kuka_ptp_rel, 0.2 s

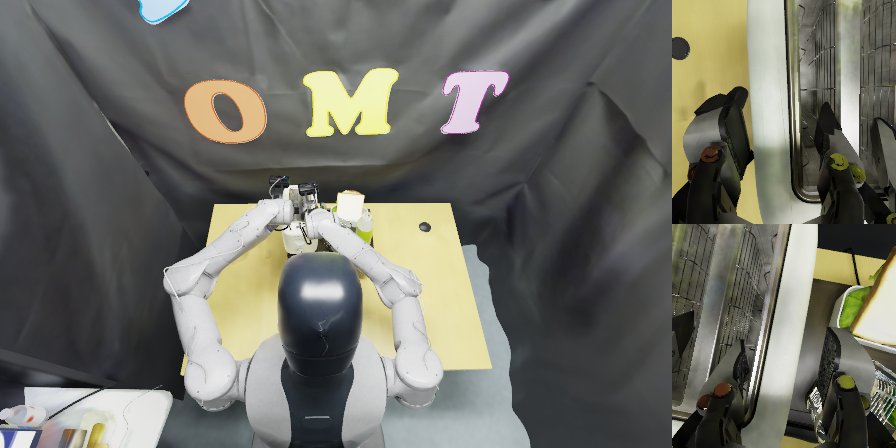R joints -13 -84 34 -79 -57 43 80, 600 17 354, 70 13 -70, 20 -98 1, 54. L joints -1 -62 -19 -83 21 49 -71, 604 117 360, 60 -4 -80, -4 -100 2, 46. Camera -131 -19 1418, 53 -4 -84, -3 -100 3

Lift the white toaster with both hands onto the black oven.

R: PTP_REL {A1 1.89, A2 0.82, A3 -0.12, A4 -2.40, A5 -0.36, A6 0.61, A7 3.21}
R: GRIP(61.6)
L: PTP_REL {A1 -2.31, A2 1.71, A3 0.15, A4 -3.36, A5 0.34, A6 1.78, A7 -2.39}
L: GRIP(51.5)
